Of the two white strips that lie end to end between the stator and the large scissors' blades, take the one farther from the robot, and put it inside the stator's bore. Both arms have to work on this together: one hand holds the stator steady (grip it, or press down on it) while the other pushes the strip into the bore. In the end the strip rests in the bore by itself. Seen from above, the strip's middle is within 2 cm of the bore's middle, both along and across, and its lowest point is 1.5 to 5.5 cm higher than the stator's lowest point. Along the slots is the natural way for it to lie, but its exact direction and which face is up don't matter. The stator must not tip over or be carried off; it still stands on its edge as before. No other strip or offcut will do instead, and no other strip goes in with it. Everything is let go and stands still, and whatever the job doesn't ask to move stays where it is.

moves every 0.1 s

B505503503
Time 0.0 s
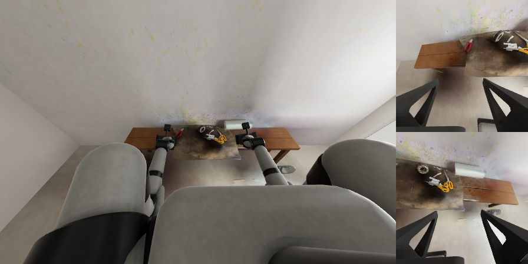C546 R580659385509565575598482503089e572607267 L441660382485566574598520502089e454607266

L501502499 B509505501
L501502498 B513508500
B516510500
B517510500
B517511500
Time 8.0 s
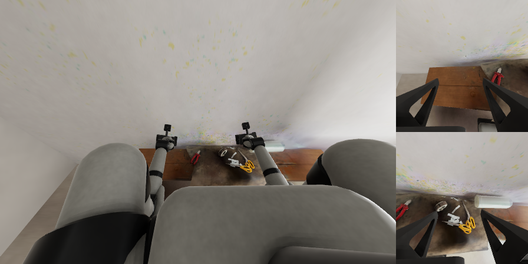C546 R580659385509565575598482503089e572607267 L441660382485566574598520502089e454607265

B517511500
B517510500
B517510500
B517510500
B517511500
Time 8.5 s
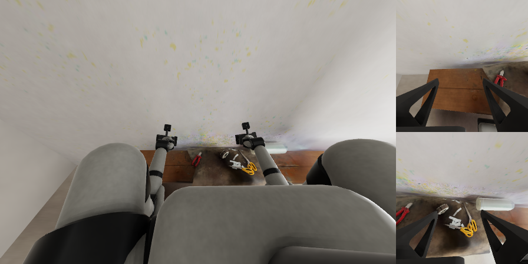C546 R580659385509565575598482503089e572607267 L441660382485566574598520502089e454607265

B517511500
B517511500
B517511500
B517510500
B517510500
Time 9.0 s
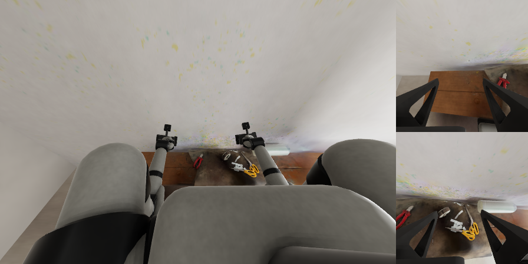C546 R580659385509565575598482503089e572607267 L441660382485566574598520502089e454607265

B517510500
B517511500
B517511500
B517511500
B517511500
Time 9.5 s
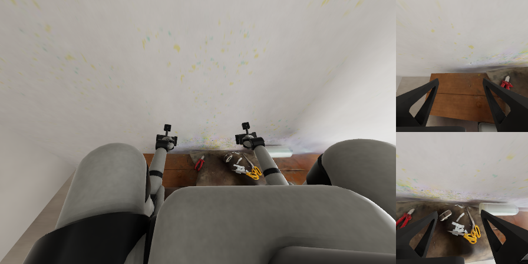C546 R580659385509565575598482503089e572607267 L441660382485566574598520502089e454607265

B517510500
B517510500
B517510500
B516511500
B516511500
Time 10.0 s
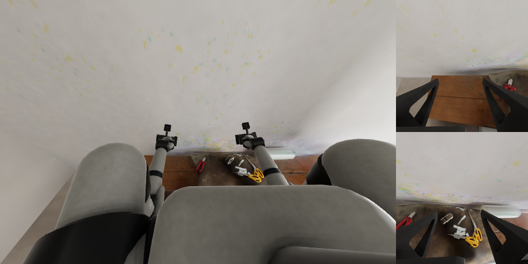C546 R580659385509565575598482503089e572607267 L441660382485566574598520502089e454607265

B517511500
B517511500
B517510500
B517510500
B517510500
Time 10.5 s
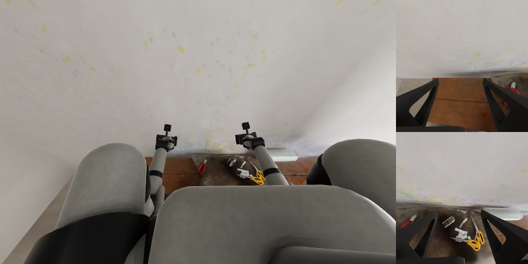C546 R580659385509565575598482503089e572607267 L441660382485566574598520502089e454607265

B517511500
B517511500
B517511500
B517511500
B513508500
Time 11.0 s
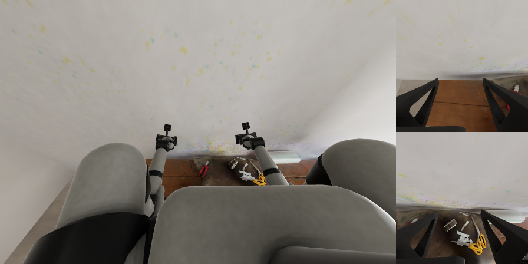C546 R580659385509565575598482503089e572607267 L441660382485566574598520502089e454607265

B508505500
B504503501
hold
hold
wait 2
R503501499500502501460 L515499498500503499471
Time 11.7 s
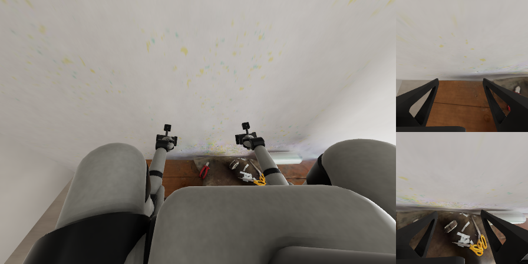C546 R580659385509565575598482503082e572607267 L441660382485565574598520501084e455608265

R506501497500505501460 L530498495501507498471
R508501497500505501461 L534499494500508498483
R506502496500506502481 L531501492500508498500
R508503495499507502500 L533500493500508497500
R508503494499507502500 L539499493500509497500e506505491
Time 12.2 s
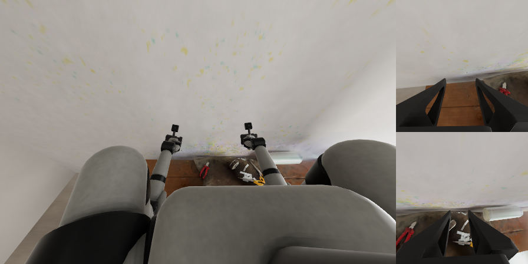C546 R584660384515566574598484494035e570608267 L457658380497564577598517490060e455609261

R505502497500505502500e486505499 L526501495500507498500
R505502496500505502500e484505499 L524501494500506498500
R504503496500505503500 L532498494500508498500
R505502496500506503500 L541497493500510497500
R505501497500505501500 L524499496500506498500
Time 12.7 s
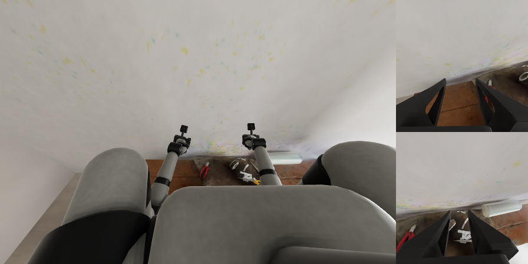C546 R588660382520566573598486485035e565609267 L473657378509563577597513478060e457610259

R505502496500505501500 L521501495500505499500
R507503495500506502500e484502501 L530500494500508499500
R510504494499508503500e482502502 L540498492500510498500
R502503497499504503500 L524499495500506499500
R502502498500504502500 L522499496501506499500
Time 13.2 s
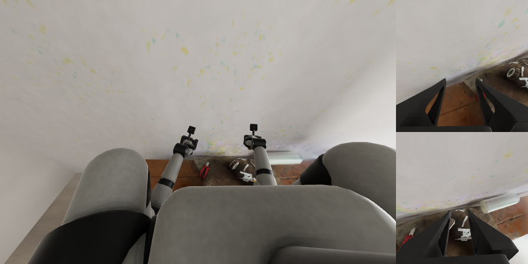C546 R591661381525567570597489476035e560610267 L486656375518563576594511468060e458610258

R507502496500506502500 L531499494501508498500
R509502496500507502500 L540497493501510497500
R504502497500505502500e485500504 L526498496500506498500
R504503497500505502500e483499505 L523497498501506499500
R504502497500505502500 L532497496501508498500
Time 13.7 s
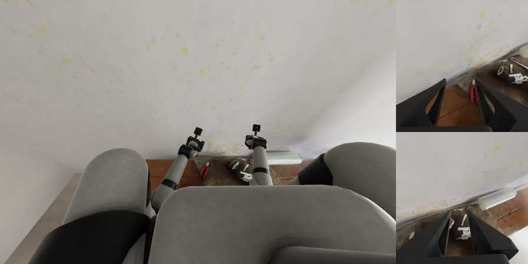C546 R595661379530567568594491467035e555609269 L499656372529562573590508458060e459610258

R506503496500506502500 L541496494501510497500
R506502497500505501500 L525496498501506498500
R506502497500505502500 L524495499502506498500
R507501497500506502500e486497507 L532496496501508498500
R509502496500507502500e483496509 L540496494501510498500
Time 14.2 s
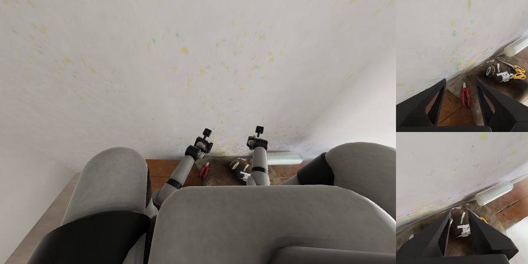C546 R599663376534569564591493459035e552609270 L513656369539560570585506448060e460610259

R501500500500504502500 L527496498501507498500
R501500501501504502500 L523496499501506498500
R507501498500506502500 L530496497501508498500
R509502496500507502500 L540495495502510498500
R504500498500504501500 L528495497502506498500
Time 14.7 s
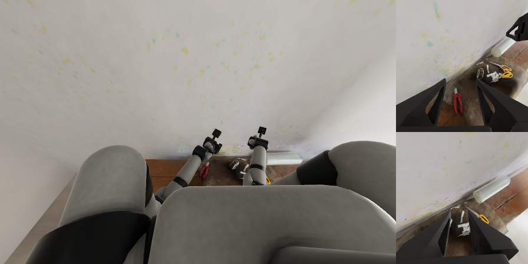C546 R602664375538570560587495451035e548607273 L528655367550558565578503438060e464610262

R504500499501504501500e487494509 L525495498501506498500
R507501497500506502500e486492512 L531496496501508498500
R505501499500507503500 L539495495501510498500
R501499502501504502500 L528494497501506498500
R504499500501504502500 L525494499502506498500
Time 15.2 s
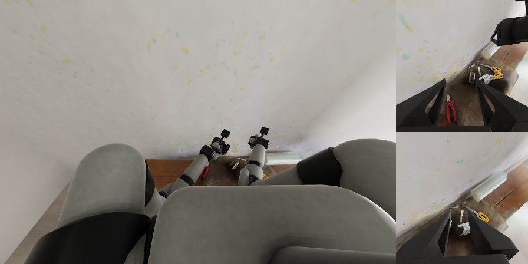C546 R605664374541571557582498443035e544605278 L543653365559555560571501429060e468609266

R508501496500506502500 L531496497502508498500
R508502496500507501500e491491512 L535496494501509498500
R503500500501505501500e489490512 L528494496501507498500
R499499503501502502500 L521494499502505498500
R499499503501501502500 L518497499501505499500
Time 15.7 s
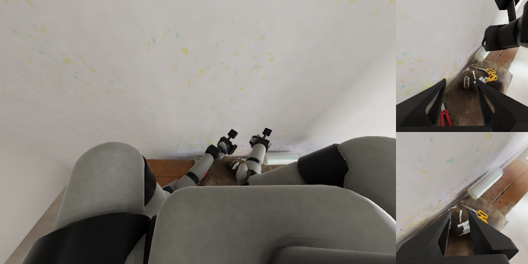C546 R609665372545572553577499436035e542602281 L555652363566552554564500423060e473607269

R502499500 L518498497501505499500
R501501499500502501500 L515496499501504499500
Re494494507 L512496499501503499500
R500501500e494493507 L511497498501503500500
R498499503 L511498498501503500500
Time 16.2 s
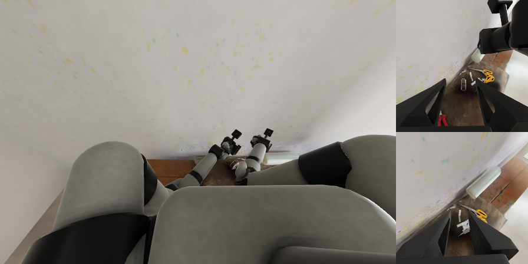C546 R610665371546572552576499434035e541600283 L560652362568551552561500420060e475607271

R498499503501501501500 L510498498501503500500
L510498499501503499500
L508498499501503499500
L505498500
L502498500
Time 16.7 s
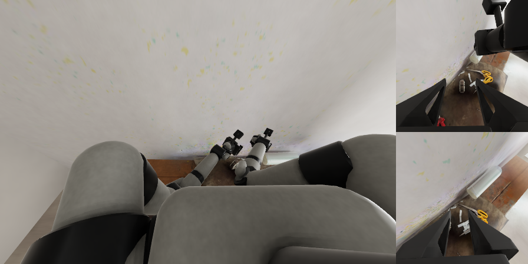C546 R610665372546572552575500434035e541600283 L563652362570550551559499419060e476606271

L502498500
L502499500
L502499500
L502499500
hold
hold
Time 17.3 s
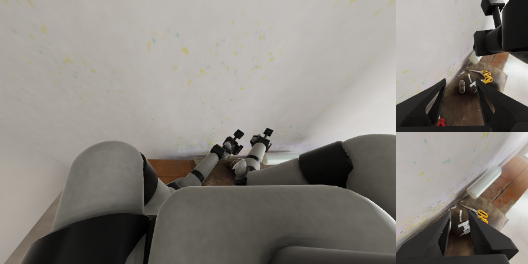C546 R610665372546572552575500434035e541600283 L564651362571550550558500418060e476607272

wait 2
R500507500e501507500 L500507500e500507501
R500514500e501514500 L500513500e500514501
R500521500e501519500 L499521500e501519500
R500522499e500521500 L499522499e500521500
R502521500e500524500 L499522500e500524500
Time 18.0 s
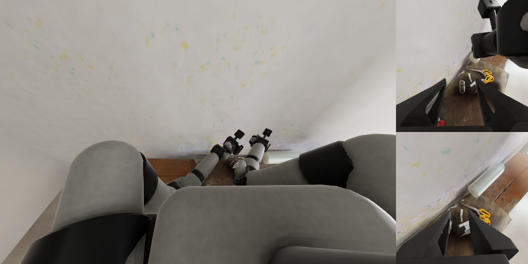C546 R609666372545572552575501434035e540599284 L564651362571549550557501418060e476606272

R503521500e501523500 L498523501e500524500
R502521499e501523500 L498523501e500523500
R502521500e501523500 L498524500e500523500
R502521500e501523500 L498524500e500523499
R501522499e501523500 L498524500e500523499
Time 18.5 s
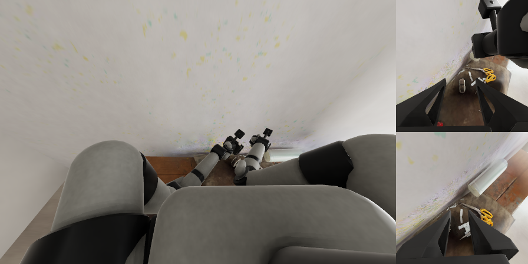C546 R609665372546572552575501434035e540599284 L565650362571549550557501418060e476606272

R501522499e501522500 L498524500e500522500
R502522499e501522500 L498523500e500522500
R502522500e501523500 L498523500e500523500
R501522500e501523500 L498524499e500523500
R501521501e501523500 L498524499e500523500
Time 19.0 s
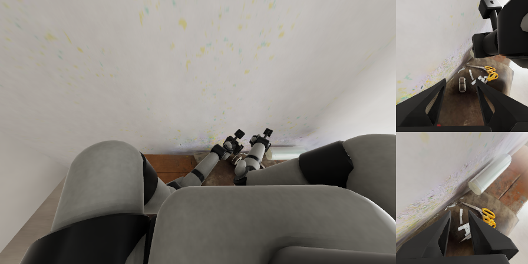C546 R609665372546572552575501433035e541599284 L565650362571549550557501418060e476606272

R501520501e501522500 L498523500e500522500
R501521501e500523500 L498523501e500522500
R501521501e500523500 L498523500e500523500
R500522500e500523500 L498524500e500523499
R500522500e500522500 L498523500e500522499
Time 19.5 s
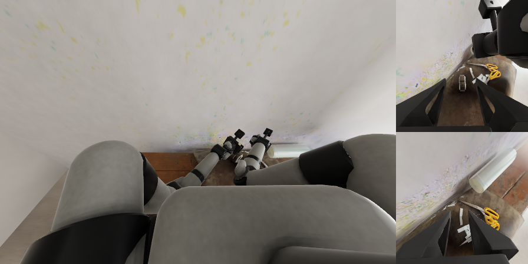C546 R609665372546572552575501433035e541599284 L565650362571549550557501418060e476606272

R500522500e501522500 L498523500e500522500
R501522500e501523500 L498524500e500522500
R500522500e501523500 L498524500e500523500
R500522500e500523500 L498524500e500523499
R500522500e500523500 L498524500e500523499
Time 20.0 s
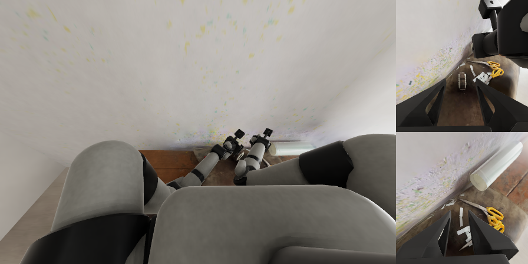C546 R609665372546572552575500433035e541599284 L565650362571549550557501418060e476606272

R500522500e501523500 L498524500e500523500
R500522500e501523499 L498524500e500522500
R501522500e501522500 L498524500e500522500
R501522500e500522500 L497524500e500523499
R500522500e500523500 L497524500e500523499
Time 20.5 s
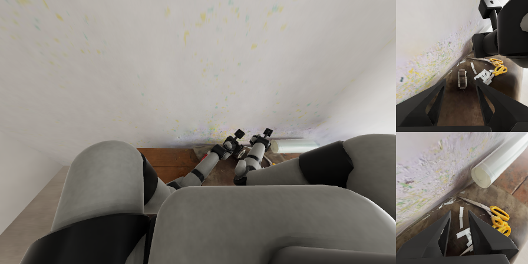C546 R610665372546572552575500433035e541599284 L565650362571549550557501418060e476606272

R500522500e500523500 L498524500e500522500
R500522500e500523500 L498523500e500522500
R500522500e501523500 L498524500e500522500
R500522500e501523500 L498524500e500523500
R500522500e501523500 L498523500e500523499
